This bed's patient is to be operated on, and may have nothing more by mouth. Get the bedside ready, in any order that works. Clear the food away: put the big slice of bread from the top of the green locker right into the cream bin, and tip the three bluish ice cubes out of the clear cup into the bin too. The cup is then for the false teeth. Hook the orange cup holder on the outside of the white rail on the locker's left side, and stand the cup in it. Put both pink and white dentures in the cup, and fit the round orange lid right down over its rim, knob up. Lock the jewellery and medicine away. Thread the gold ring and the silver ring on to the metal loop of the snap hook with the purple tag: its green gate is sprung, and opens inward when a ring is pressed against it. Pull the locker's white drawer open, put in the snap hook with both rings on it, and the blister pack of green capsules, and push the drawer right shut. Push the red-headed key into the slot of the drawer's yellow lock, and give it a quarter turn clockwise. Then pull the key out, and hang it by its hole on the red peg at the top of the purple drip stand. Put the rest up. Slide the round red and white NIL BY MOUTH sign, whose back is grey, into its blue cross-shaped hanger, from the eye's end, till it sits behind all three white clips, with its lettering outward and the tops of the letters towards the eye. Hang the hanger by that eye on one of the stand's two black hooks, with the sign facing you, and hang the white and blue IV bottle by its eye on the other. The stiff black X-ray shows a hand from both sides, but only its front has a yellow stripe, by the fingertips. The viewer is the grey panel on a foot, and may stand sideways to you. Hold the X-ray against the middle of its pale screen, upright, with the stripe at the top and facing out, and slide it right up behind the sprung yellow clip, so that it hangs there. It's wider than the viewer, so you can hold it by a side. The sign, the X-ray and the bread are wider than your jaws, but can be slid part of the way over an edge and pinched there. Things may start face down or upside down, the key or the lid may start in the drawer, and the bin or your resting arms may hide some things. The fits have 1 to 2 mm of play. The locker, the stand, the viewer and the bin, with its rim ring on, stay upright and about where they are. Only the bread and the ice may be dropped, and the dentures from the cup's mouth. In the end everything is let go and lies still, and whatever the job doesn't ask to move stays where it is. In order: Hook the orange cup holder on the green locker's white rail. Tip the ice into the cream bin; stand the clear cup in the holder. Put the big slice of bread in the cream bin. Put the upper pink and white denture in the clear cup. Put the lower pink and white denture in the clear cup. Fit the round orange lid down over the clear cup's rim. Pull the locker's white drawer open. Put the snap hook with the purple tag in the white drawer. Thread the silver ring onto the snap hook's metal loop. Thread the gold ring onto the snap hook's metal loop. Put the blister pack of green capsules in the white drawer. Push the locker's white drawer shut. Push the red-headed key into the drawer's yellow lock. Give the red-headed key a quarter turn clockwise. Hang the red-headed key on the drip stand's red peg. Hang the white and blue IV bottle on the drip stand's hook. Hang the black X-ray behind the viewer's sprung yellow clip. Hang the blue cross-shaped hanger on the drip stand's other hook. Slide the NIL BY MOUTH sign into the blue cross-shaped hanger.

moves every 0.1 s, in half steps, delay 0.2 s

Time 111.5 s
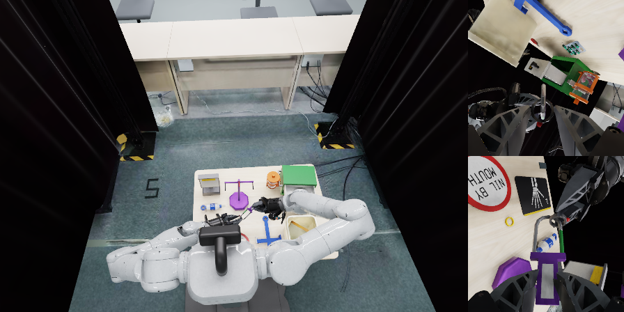C556 R521806371419557512446418521021e603709320 L505811359590521537457547577025e385766295

hold
hold
hold
L500500500498500499517
L500500500498500499517
L500500500500500500514
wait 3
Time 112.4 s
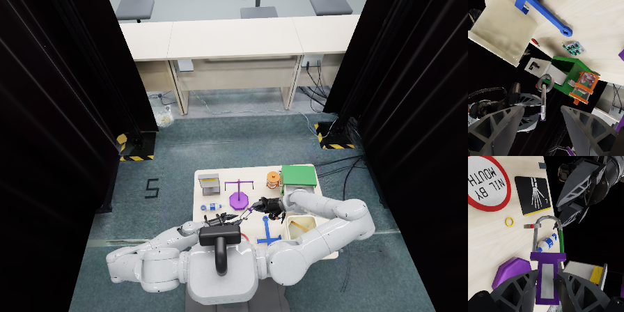C556 R521806371419557512446418521021e603709320 L505811359590521537457548577041e385766294

hold
hold
hold
hold
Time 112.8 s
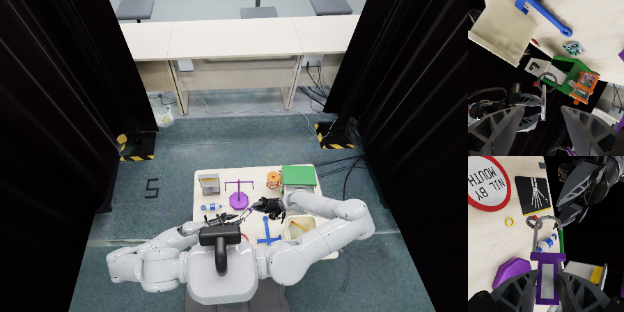C556 R521806371419557512446418521021e603709320 L505811359590521537457548577041e385766294

hold
hold
hold
hold
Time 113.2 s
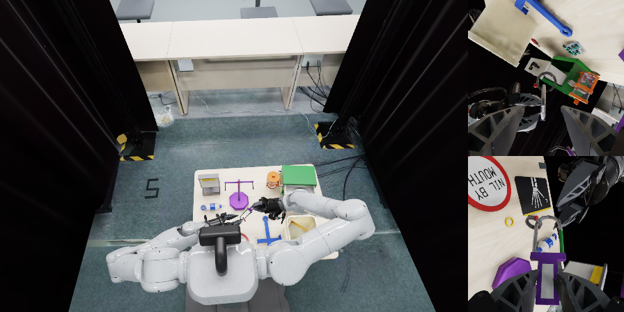C556 R521807371419557512446418521021e603709320 L505811359590521537457548577041e384764294

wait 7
L477490493500500500506
L453480488500500500506
L452486485490496503500
L462492483483492504500
L478512479467486508500
L492532477452482513500
